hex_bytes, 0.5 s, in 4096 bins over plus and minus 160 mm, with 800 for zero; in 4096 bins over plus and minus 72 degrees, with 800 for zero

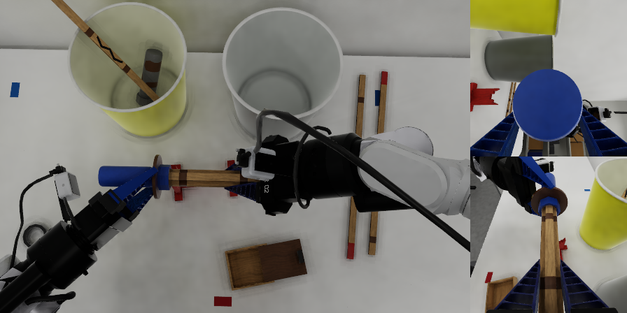R -9 821 165, -82 57 2, 2 0 100, 28. L -134 820 169, 71 -1 70, -1 -100 0, 74. Camera 1034, 0 97 24, 100 0 0

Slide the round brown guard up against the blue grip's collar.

8187EA8148038067FEE2E8017FA7FB8037F4802201
